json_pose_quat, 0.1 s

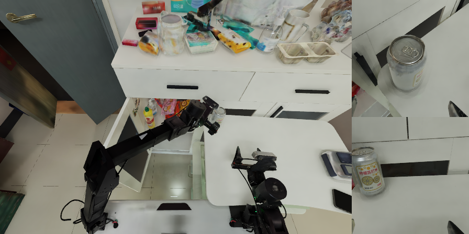R 245 -318 403, 99 -7 -14, -8 -99 -7, 88. L 395 -164 435, 53 -64 -56, -77 -64 1, 87. Camera 25 -7 993, 55 0 -83, -1 -100 0
{"right": {"position": [0.245, -0.318, 0.403], "rotation": [0.002, -0.753, 0.054, -0.656], "gripper": 0.088}, "left": {"position": [0.395, -0.164, 0.435], "rotation": [0.204, 0.799, -0.373, 0.425], "gripper": 0.087}}

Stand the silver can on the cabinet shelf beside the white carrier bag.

{"left": {"position": [0.400, -0.170, 0.434], "rotation": [0.200, 0.797, -0.375, 0.429], "gripper": 0.088}}
